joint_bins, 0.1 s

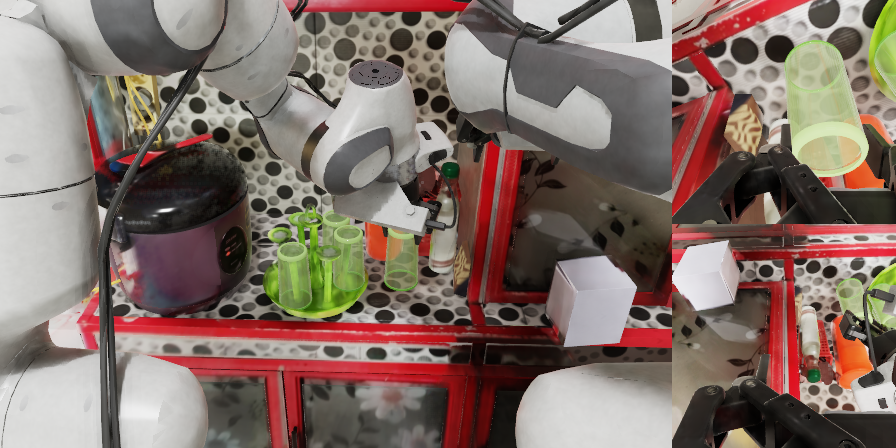R joints 3 -62 10 -160 5 127 8, 354 -177 407, 49 0 -87, 2 100 2, 87. L joints -3 16 -25 -128 23 163 -25, 551 -61 163, 33 -15 -93, 40 92 0, 53. Camera -308 -6 738, 84 6 -54, 5 -100 -2

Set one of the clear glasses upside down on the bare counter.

128 128 128 128 128 128 128 254 124 131 132 130 131 129 124 36
